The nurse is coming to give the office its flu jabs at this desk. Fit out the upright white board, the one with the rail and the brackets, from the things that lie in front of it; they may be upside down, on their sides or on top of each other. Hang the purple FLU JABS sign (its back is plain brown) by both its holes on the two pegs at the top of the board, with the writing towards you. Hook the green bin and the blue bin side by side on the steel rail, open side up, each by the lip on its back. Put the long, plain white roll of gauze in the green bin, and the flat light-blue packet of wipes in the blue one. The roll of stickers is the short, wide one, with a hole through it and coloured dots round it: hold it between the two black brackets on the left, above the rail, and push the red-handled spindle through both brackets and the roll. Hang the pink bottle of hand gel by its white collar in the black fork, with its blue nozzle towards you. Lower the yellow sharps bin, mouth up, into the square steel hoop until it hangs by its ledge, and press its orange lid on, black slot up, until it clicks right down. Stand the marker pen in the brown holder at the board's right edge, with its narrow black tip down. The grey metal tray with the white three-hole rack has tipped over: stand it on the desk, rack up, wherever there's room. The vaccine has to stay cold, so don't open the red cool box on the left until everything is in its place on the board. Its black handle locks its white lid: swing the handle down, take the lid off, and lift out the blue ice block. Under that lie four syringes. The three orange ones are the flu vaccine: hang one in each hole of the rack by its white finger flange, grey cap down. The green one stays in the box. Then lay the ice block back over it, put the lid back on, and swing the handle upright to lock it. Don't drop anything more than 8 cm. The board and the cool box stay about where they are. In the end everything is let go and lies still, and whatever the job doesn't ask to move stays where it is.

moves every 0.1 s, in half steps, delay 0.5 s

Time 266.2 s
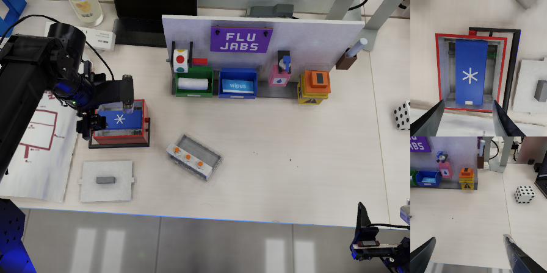C572 R577640266496549587600501505083 L448666318517599500519497402056

L492514426493396512500
L494522434497400512500
L495536448499416512500
L494546460501428512500
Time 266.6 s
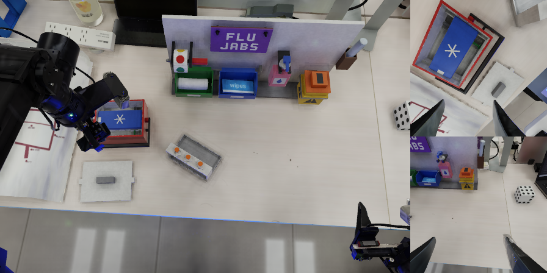C572 R577640266496549587600501505083 L447660303511599497570490430056

L493548478502452508500
L491544490504470506500
L492528500506484506500
L494516504504492504500
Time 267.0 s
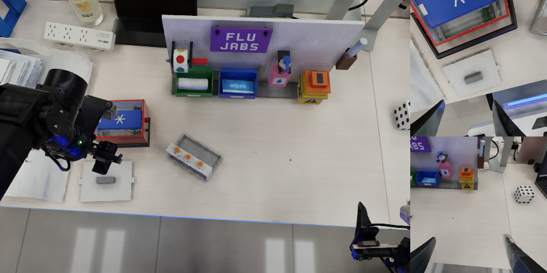C572 R577640266496549587600501505083 L446664289505600496598494481056

L494504504504498504500
L494500502
L492500500
L492498500
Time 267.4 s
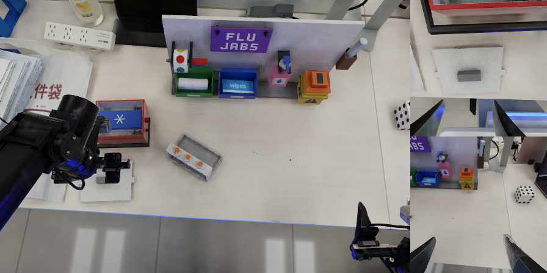C572 R577640266496549587600501505083 L446673285503600497600497504056

L494498500
L494498500
L494500500
L496500500
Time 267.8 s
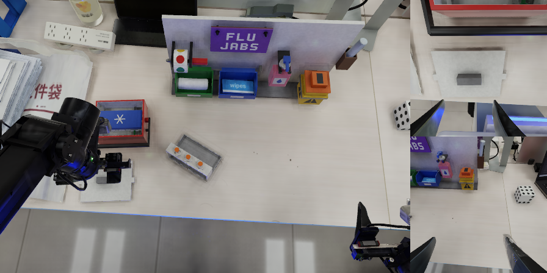C572 R577640266496549587600501505083 L446673286503600498600497504056

hold
hold
hold
L500510500500498500510
L500522500500498500510
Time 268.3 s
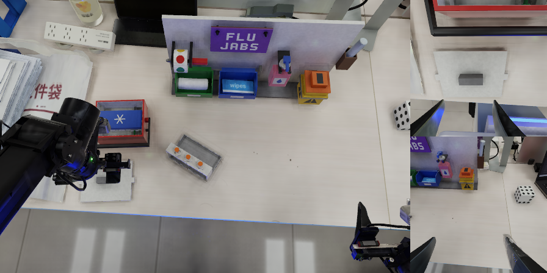C572 R577640266496549587600501505083 L445673286502600499600498504056

L500538502500500500506
L500548504
L502554504
L502552504
L500538504
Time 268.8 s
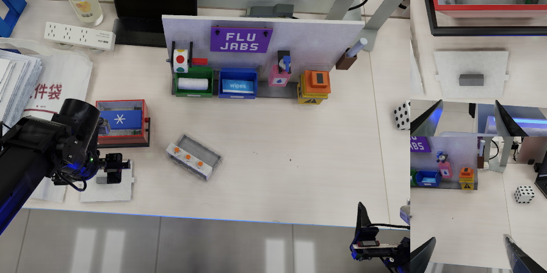C572 R577640266496549587600501505083 L445675286502600499600498505065

L500524504
L500512502
L500506500
hold
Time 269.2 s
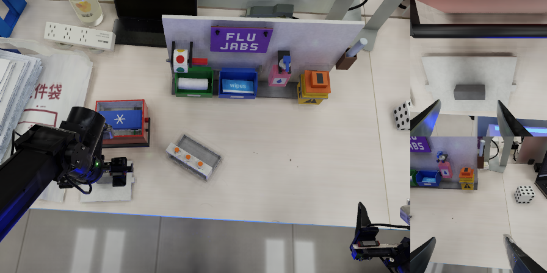C572 R577640266496549587600501505083 L445684286502600499600499505066

hold
hold
hold
L500502500500500500463
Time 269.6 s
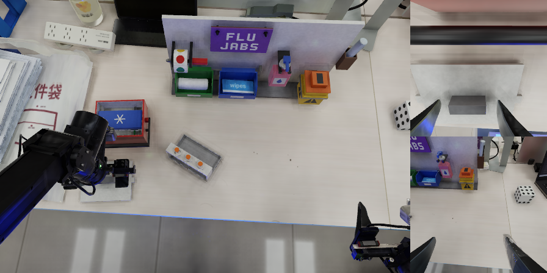C572 R577640266496549587600501505083 L445687286502600499600498505066

L500502500500500500463
L500502500500500500475
L500502500500500500490
L500500500500500500490
L500500500500500500490
hold
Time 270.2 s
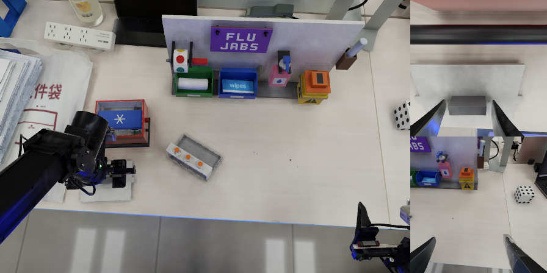C572 R577640266496549587600501505083 L445687286502600499600498505040

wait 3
L500492500
L500482500
L500458504
L503436510
L506416530
L508408542
L512414561
L514426571
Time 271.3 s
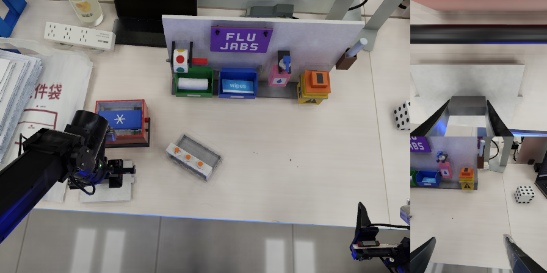C572 R577640266496549587600501505083 L445685286501600498600499505040

L515448581
L515464581
L512490573
L512506565
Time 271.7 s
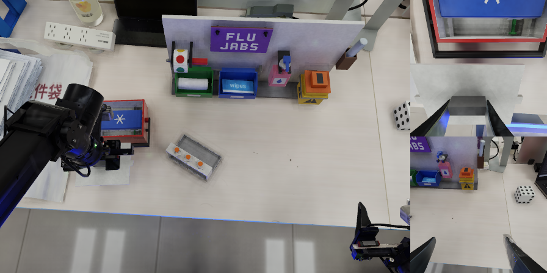C572 R577640266496549587600501505083 L447668296502600501600498504040

L509524548
L506534534
L503534518
L503528514
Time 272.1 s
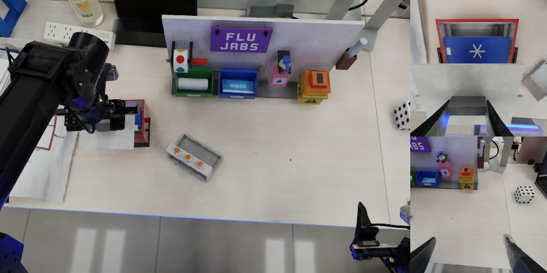C572 R577640266496549587600501505083 L451662314501600500600499504040

L502516506
L500508504
hold
hold
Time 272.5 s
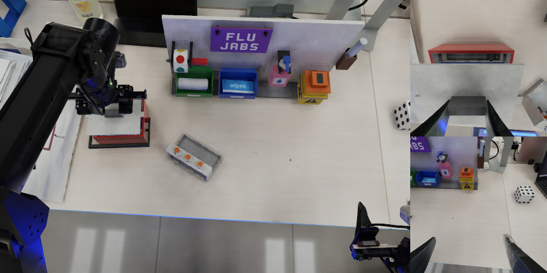C572 R577640266496549587600501505083 L452669321500600498600500504040

hold
hold
hold
hold
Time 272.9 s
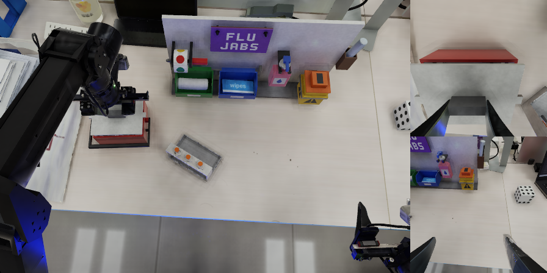C572 R577640266496549587600501505083 L452672321501600498600499504040

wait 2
L500504498
L500510498
L500508500502500498490
hold
L500496504
L502496502
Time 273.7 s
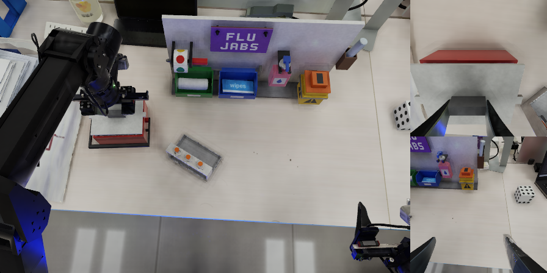C572 R577640266496549587600501505083 L452672321501600498600499505040

L502496500
hold
hold
hold
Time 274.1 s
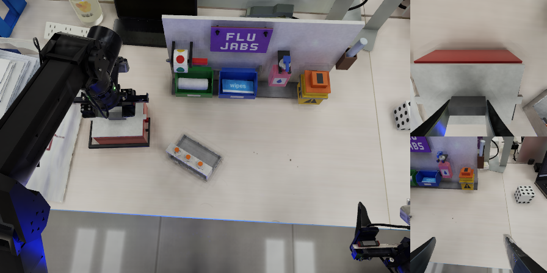C572 R577640266496549587600501505083 L452674321502600498600498505040

hold
L500506500
L500512500
L502512500
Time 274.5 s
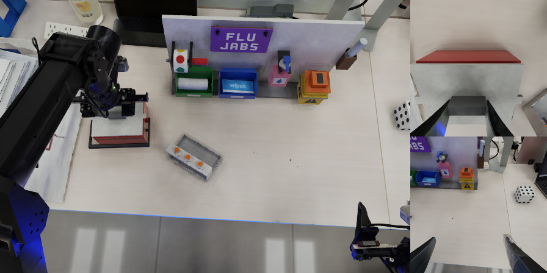C572 R577640266496549587600501505083 L452673321502600499600498505040

L502506502
hold
hold
hold
L500500502500500500518
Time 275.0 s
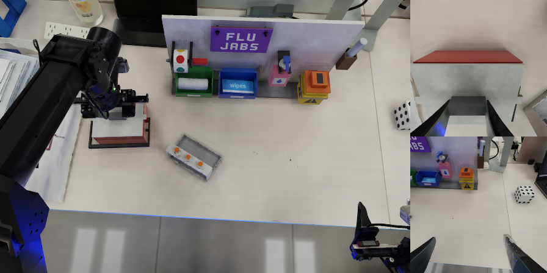C572 R577640266496549587600501505083 L452675321502600499600498505040

L500500500500500500518
L500500500500500500513
hold
hold
hold
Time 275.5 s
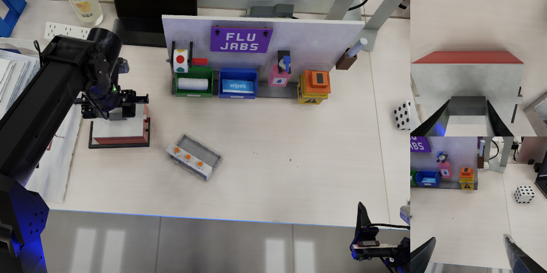C572 R577640266496549587600501505083 L452675321502600499600498505043

hold
L500496500
L500490500
L500470498
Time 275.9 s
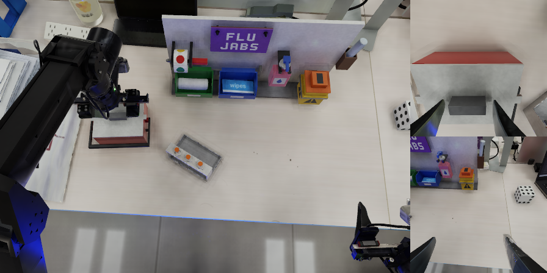C572 R577640266496549587600501505083 L452675321502600499600498505056

L500454496
L500444492504508502500
L497440486506516504500
L499446478517538509500
L498454472527556514500
L500474468537570520500
L500490470541578524500
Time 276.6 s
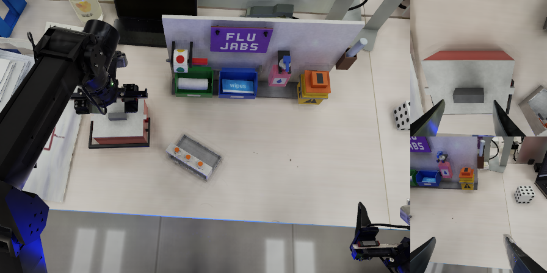C572 R577640266496549587600501505083 L452668322502600501600498504056

L500500470546582529500
L502504468548584533500
L502510468550582539500
L502514470551580543500
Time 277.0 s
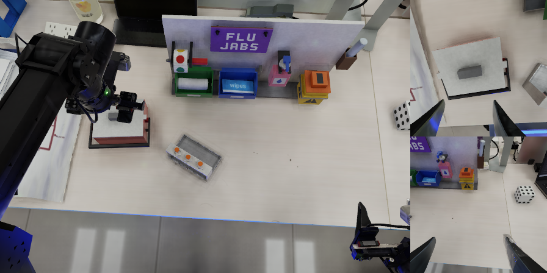C572 R577640266496549587600501505083 L453659314499599514596505474056

L503518476551574547500
L505518480551568549500
L504520496545552543500
L502520508538540538500
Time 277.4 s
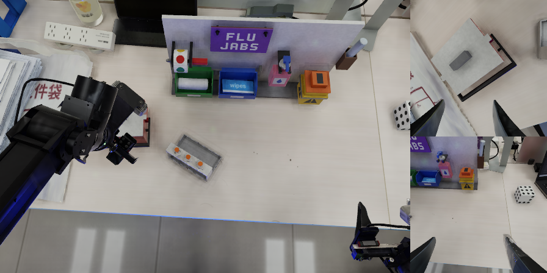C572 R577640266496549587600501505083 L454661304496591541567533434056

L501516522527526524500
L500514528521516517500
L502508528512508507500
L499506520506502504500
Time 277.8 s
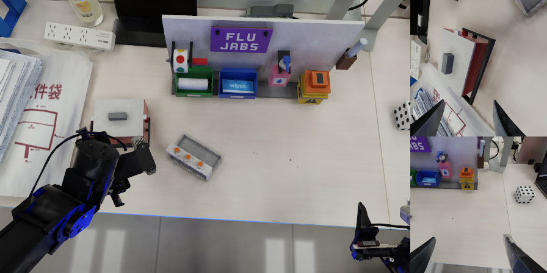C572 R577640266496549587600501505083 L454668296496575566521565427056

L501500514
L502498508
L500496506
L500496506
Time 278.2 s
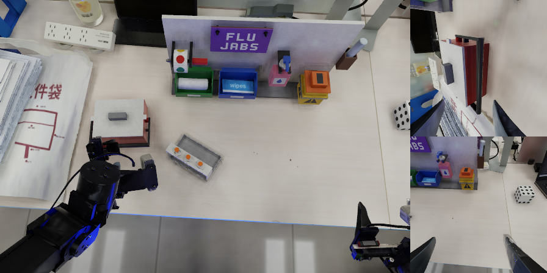C572 R577640266496549587600501505083 L454672298497566575503575434056

L500496506
L500496506
L500498506
hold
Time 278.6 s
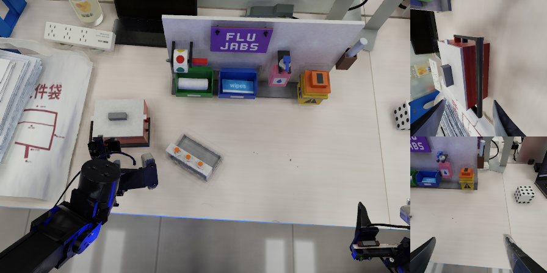C572 R577640266496549587600501505083 L454673299497566575502575434056

hold
hold
hold
L500506508
L499512514
